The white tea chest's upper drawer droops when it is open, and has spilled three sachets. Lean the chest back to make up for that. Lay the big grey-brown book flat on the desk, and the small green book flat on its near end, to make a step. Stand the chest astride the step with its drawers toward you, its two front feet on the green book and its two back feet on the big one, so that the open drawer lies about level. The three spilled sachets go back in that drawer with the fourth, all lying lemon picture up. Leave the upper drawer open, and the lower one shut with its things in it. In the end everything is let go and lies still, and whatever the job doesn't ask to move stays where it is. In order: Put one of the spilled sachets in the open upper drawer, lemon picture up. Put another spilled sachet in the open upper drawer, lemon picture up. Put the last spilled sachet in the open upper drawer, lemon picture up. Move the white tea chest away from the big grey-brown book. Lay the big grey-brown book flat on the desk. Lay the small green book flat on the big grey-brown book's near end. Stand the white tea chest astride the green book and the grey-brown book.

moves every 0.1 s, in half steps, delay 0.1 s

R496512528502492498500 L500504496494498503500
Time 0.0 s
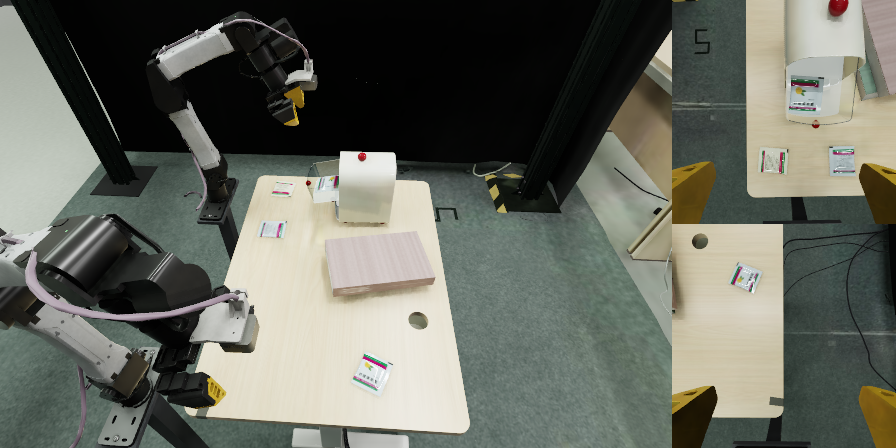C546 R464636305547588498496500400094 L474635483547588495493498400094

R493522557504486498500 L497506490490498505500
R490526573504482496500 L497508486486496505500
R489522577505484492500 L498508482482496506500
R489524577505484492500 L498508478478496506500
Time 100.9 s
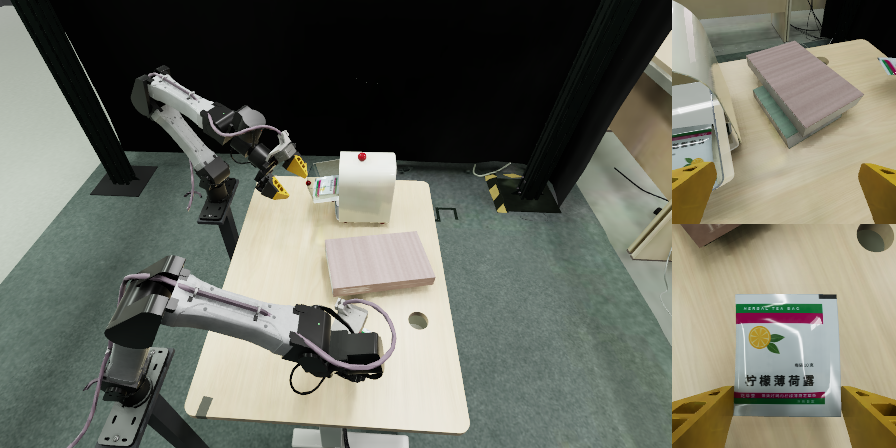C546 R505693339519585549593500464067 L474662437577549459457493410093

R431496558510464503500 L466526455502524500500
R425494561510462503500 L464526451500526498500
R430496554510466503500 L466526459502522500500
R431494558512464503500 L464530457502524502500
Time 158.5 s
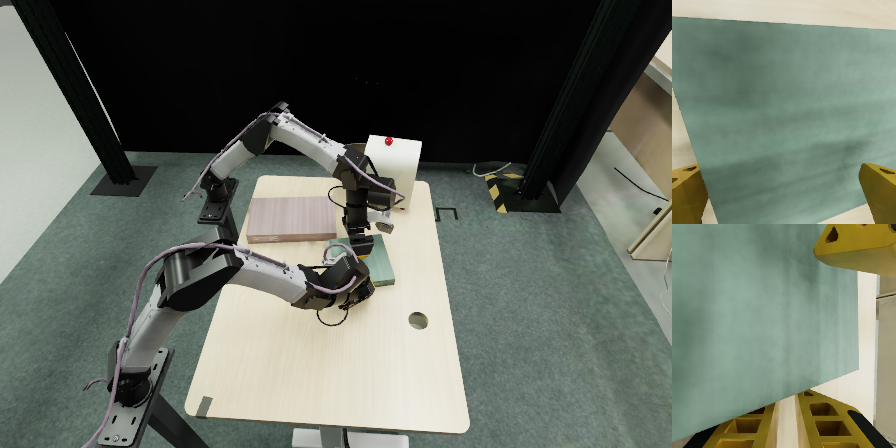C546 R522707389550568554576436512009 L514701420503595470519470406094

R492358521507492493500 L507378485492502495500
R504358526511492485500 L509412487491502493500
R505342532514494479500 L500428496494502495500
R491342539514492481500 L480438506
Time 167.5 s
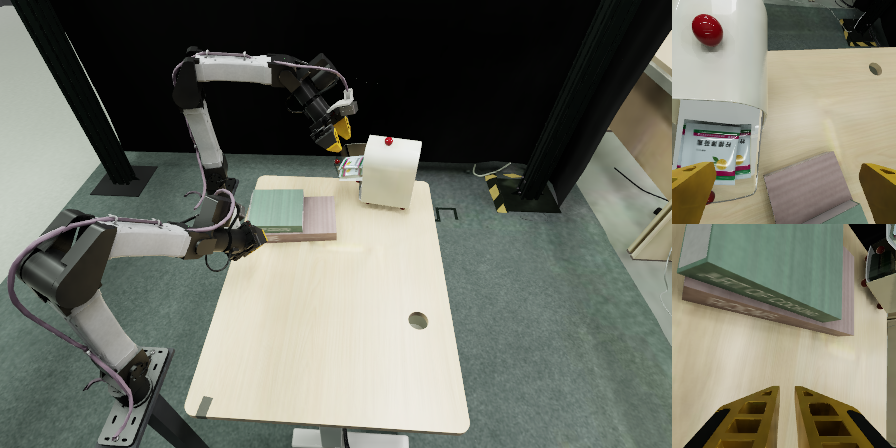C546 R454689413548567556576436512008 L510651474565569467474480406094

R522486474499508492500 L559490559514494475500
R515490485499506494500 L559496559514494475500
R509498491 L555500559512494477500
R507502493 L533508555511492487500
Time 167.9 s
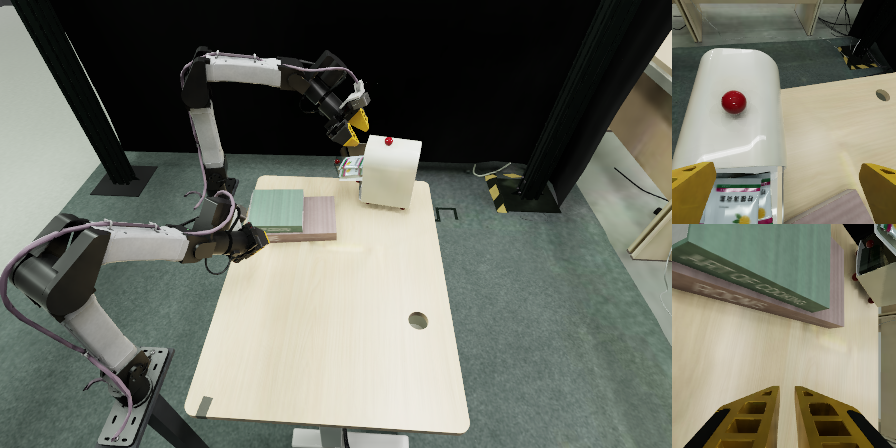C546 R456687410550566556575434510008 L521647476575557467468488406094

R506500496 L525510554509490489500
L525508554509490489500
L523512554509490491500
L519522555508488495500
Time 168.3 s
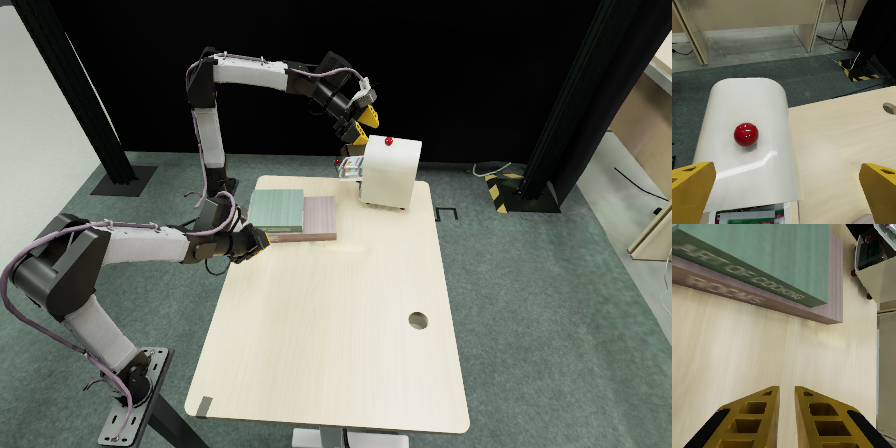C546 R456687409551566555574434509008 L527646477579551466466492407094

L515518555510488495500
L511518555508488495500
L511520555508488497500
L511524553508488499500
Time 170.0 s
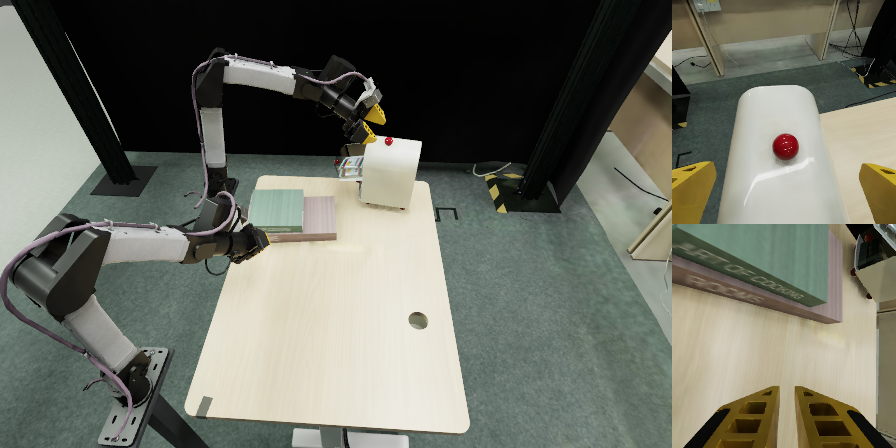C546 R456687409552566555574434509008 L532648485584547472469498405094

hold
hold
hold
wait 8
L498498500498496500468
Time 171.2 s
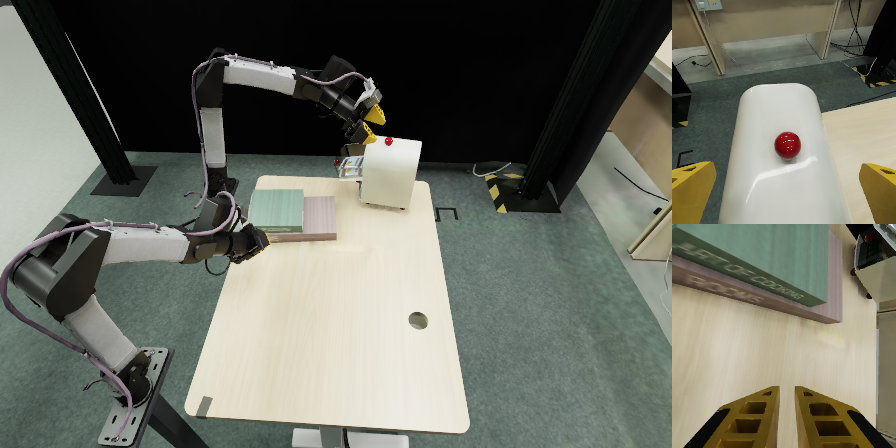C546 R456687409552566555574434509008 L532649485584548473470498405094

L496498498498494500468
L496496498500492500486
L498490498500492498500
L500482498500492496500
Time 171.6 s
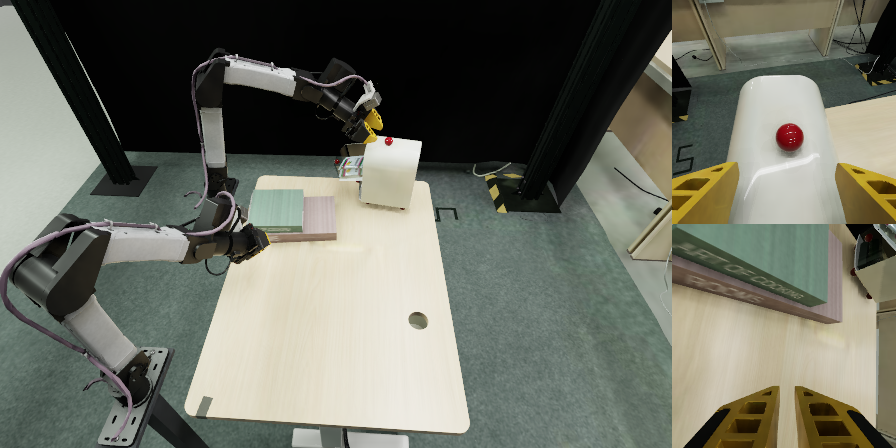C546 R456687409552566555574434509008 L531651486583550475473497404062

L502480496499494494500
L515492491501494494500
L525504486501494494500
L527512482
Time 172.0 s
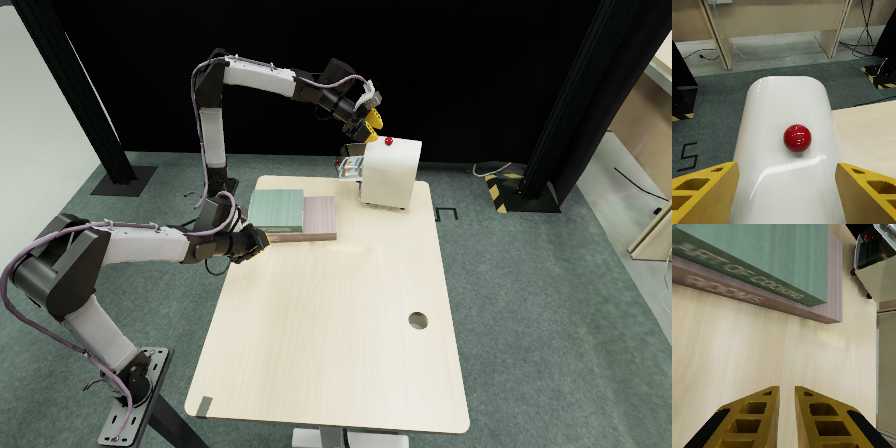C546 R456687409552566555574434509008 L533650486585547478476499403062

L527528484
L527538488
L525538490
L523532488
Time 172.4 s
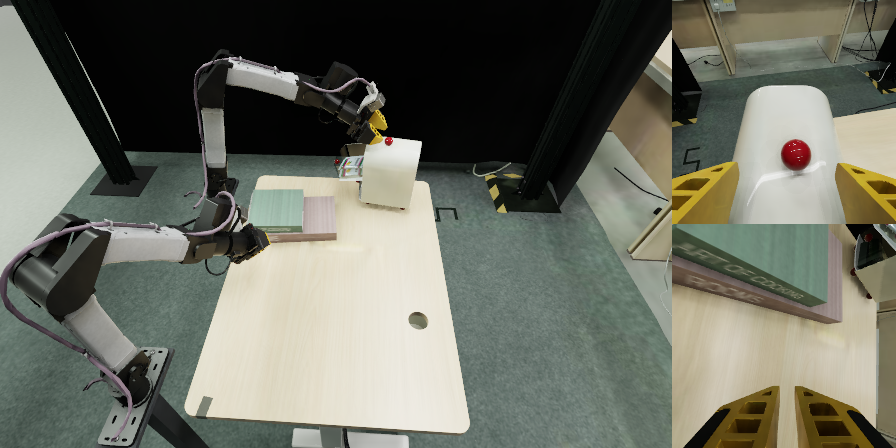C546 R456687409552566555574434509008 L535653485586547479477499403062

L523524488
L523522486
L523522486
L521518486
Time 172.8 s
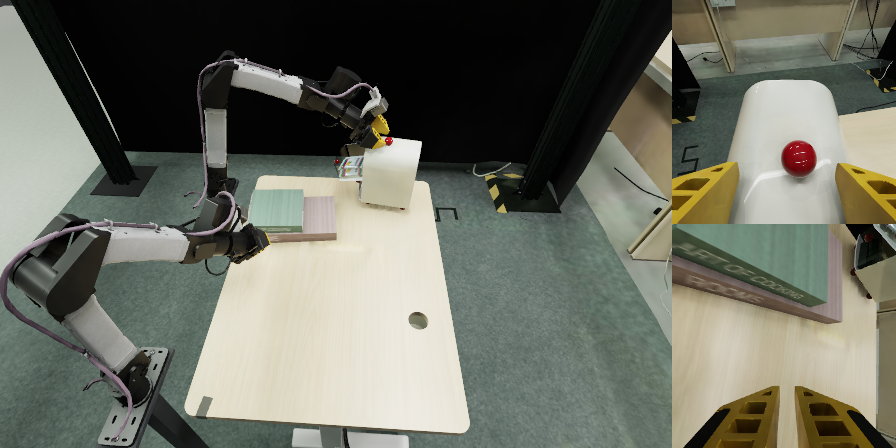C546 R456687409552566555574434509008 L537655485586547479477499403062

L519510488
L515506489
L515504489
L515502489
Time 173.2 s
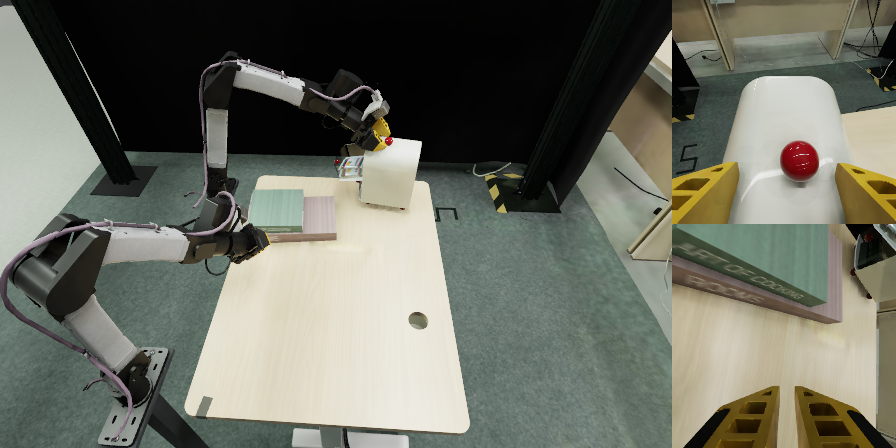C546 R456687409552566555574434509008 L538657485585548479477498403062

L515502489
L511500491
L508500495
L506500496
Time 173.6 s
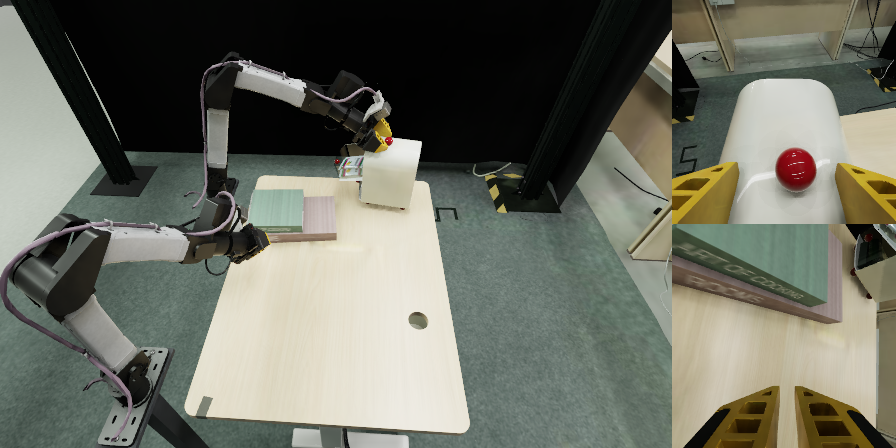C546 R456687409552566555574434509008 L539657484585548479477499403062

hold
hold
hold
hold
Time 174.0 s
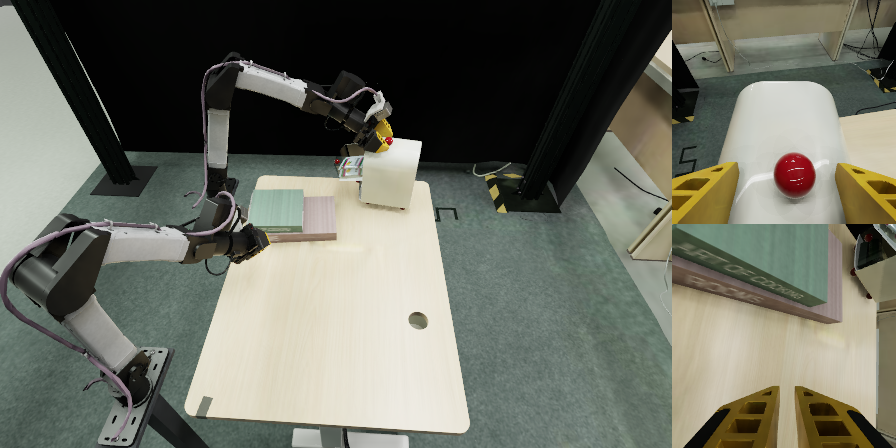C546 R456687409552566555574434509008 L539657483586547479477499403062

L500500496500500500460
L497500492500500500460
L495504492498502502460
L496504502500500502476
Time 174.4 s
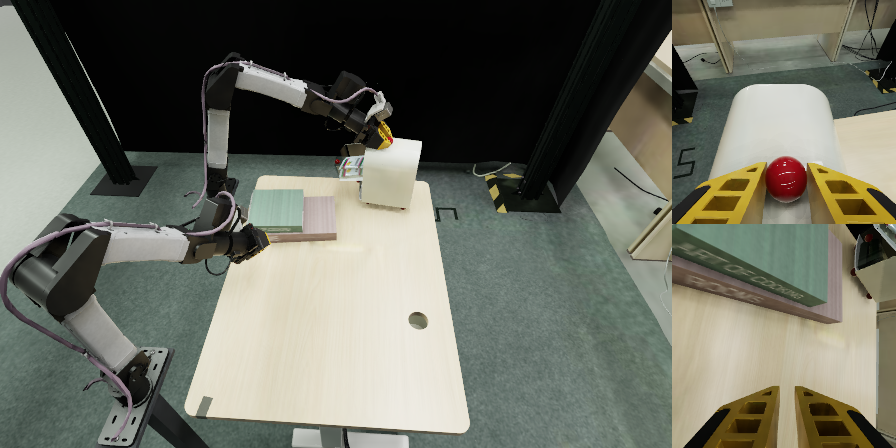C546 R456687409552566555574434509008 L540656482586547479477499403024

L496504502500500502477
L496502504500500502477
L496502504
L496502502
L496470504
L496438504
L498406504
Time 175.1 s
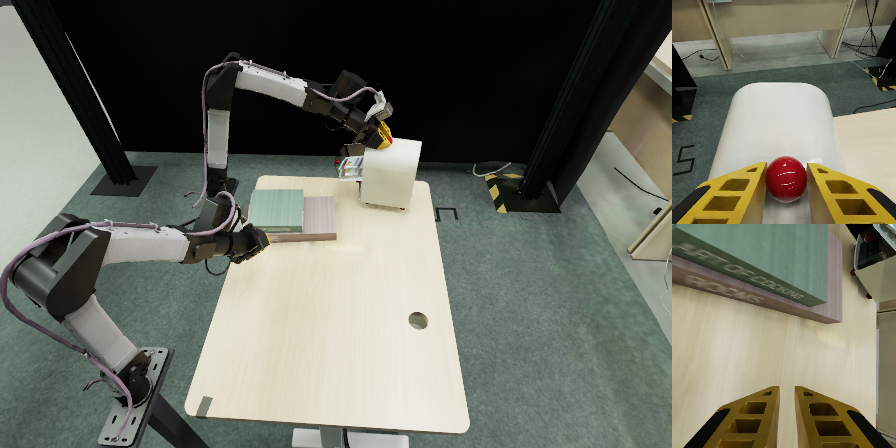C546 R456687409552566555574434509008 L538656482583552478477497403024

L504374504501500488490
L508344503502500480490
L512352503504500474490
L514328505503500466490
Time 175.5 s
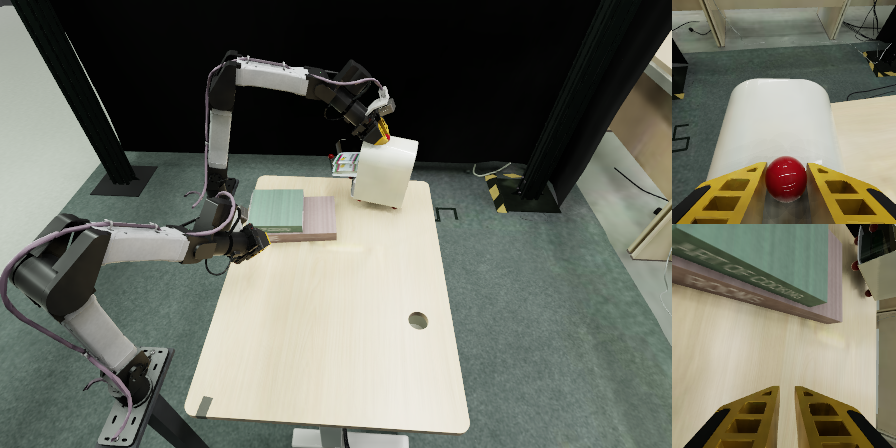C546 R456687409552566555574434509008 L538650482578559478478493403024

L510352505503500468490
L506344503503502470490
L504334502504502474490
L504348500504502472490
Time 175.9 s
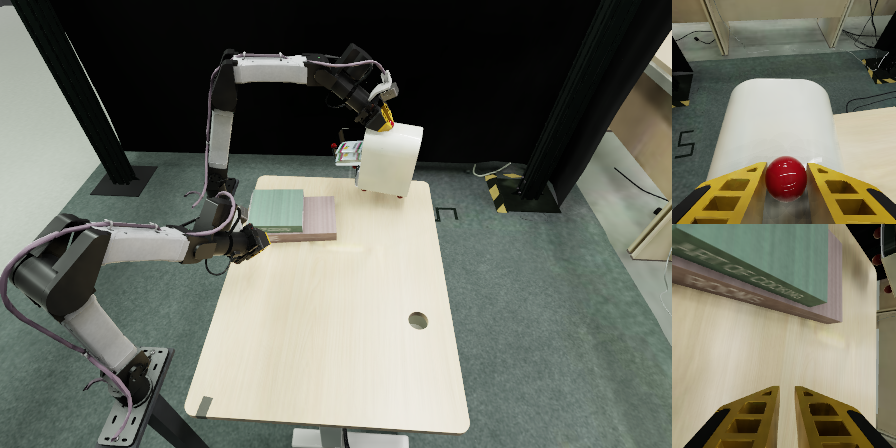C546 R456687409552566555574434509008 L539641482577560478478492403024

L506366499505502465490
L500390502505502467490
L498406502504502474490
L498406500504502474490
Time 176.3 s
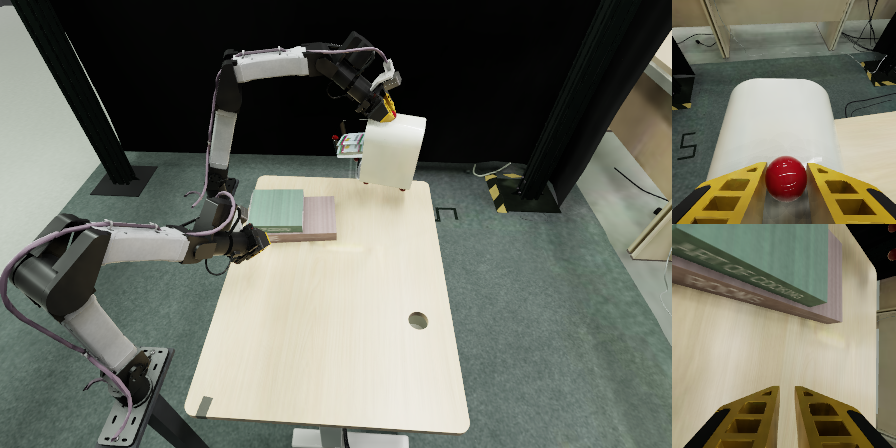C546 R456687409552566555574434509008 L540636482579558479478494403024

L498406500504502472490
L496414498504502476490
L490432497502502482490
L486448497501502486490
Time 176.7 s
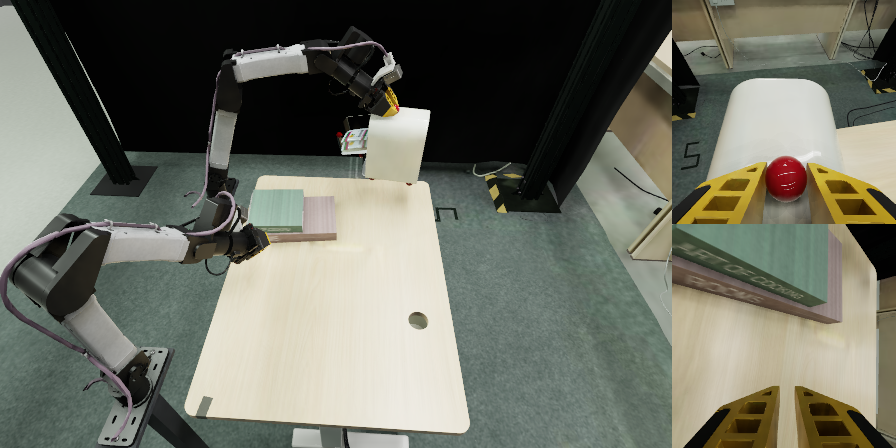C546 R456687409552566555574434509008 L542630483583552479478496403024

L486460497501502490490
L488468497501502492490
L492482499
L496494500
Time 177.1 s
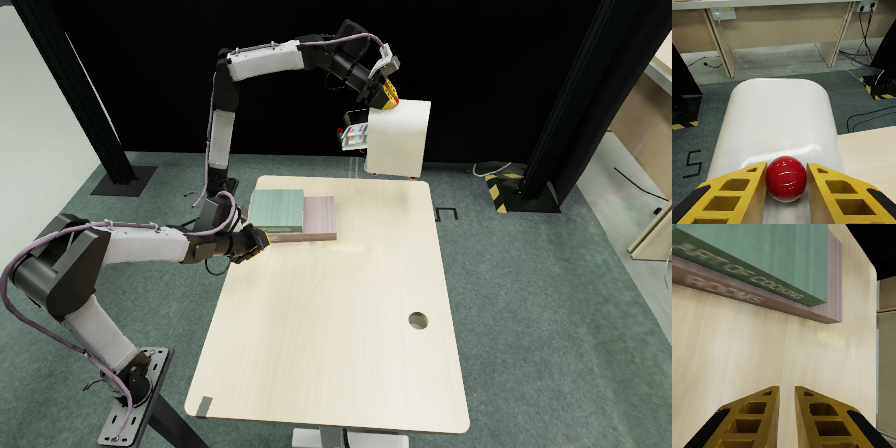C546 R456687409552566555574434509008 L540624482585548478477497403024

L500504502
L502508504
L502508502
L475508490500496504490
L450510476501492506490
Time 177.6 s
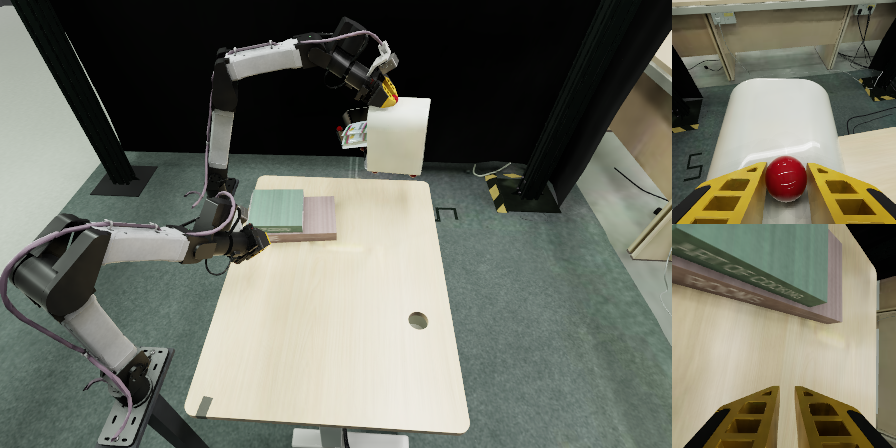C546 R456687409552566555574434509008 L539624482585548478476498403024

L427508464501488508490
L420506457499486508490
L436508461499488506490
L439518467497486510490
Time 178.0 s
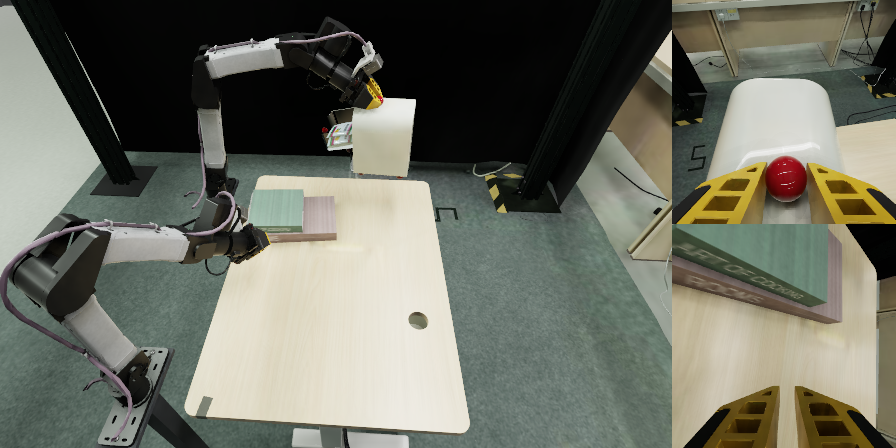C546 R456687409552566555574434509008 L526621475586548481479499402024

L439530471499482512490
L450536478499482514490
L444536477499482516490
L440536475499480516490
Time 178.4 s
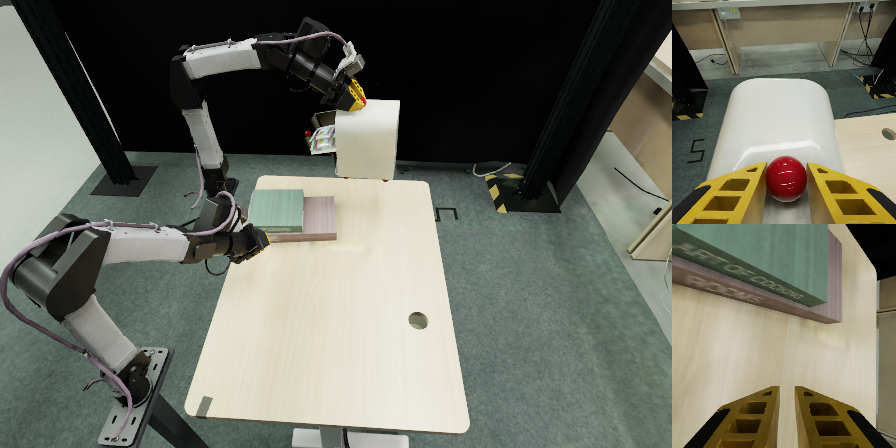C546 R456687409552566555574434509008 L516620469586549484483498402024

L446536481501482514490
L444536479501480514490
L442536479501478514490
L448542484501478516490
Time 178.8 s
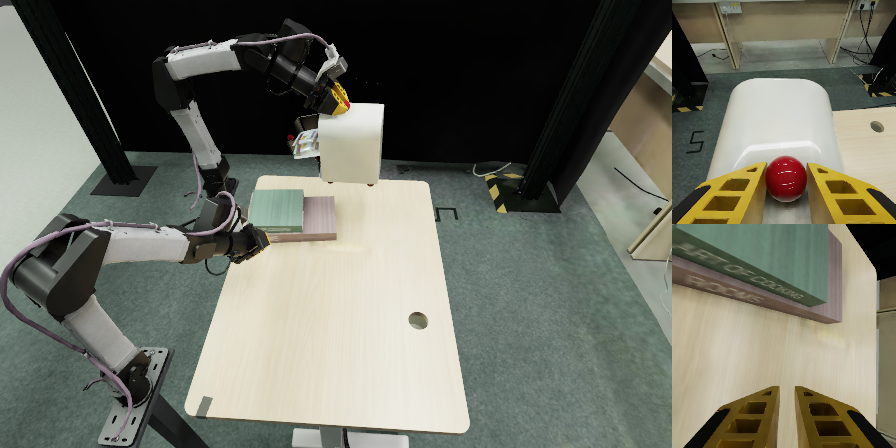C546 R456687409552566555574434509008 L504619463585551487486498401024

L447542487501478516490
L446540485503476516490
L453542488505476516490
L451542488503476516490
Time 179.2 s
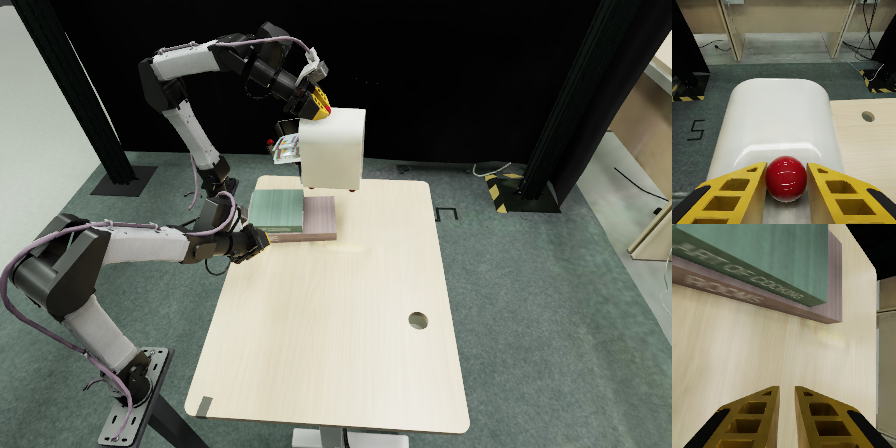C546 R456687409552566555574434509008 L491619456584554489489496401024

L457540492505474514490
L457544494507474515490
L478542502507476513490
L487546507509476511490
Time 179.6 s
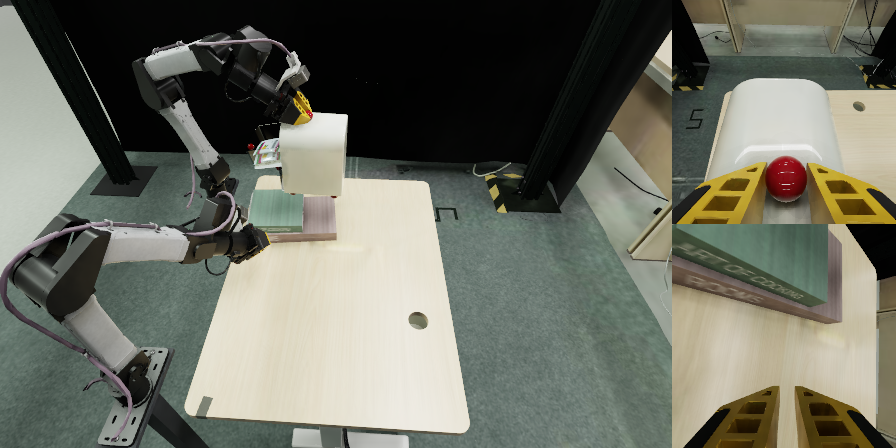C546 R456687409552566555574434509008 L483619452583556491492495400024

L491550509511476511490
L488556505511478513490
L491554507511480511490
L497550508511480511490
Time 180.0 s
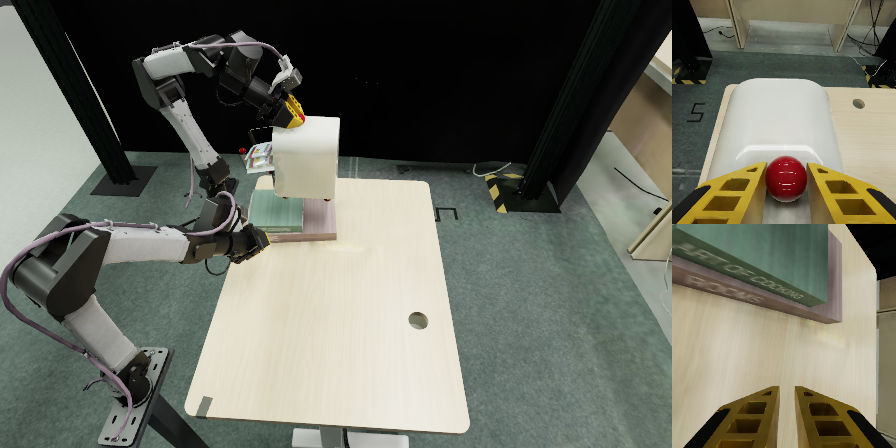C546 R456687409552566555574434509008 L479621451582556493496494400024

L501550512513482511490
L507552513513482509490
L509558513515484509490
L509558511515484509490
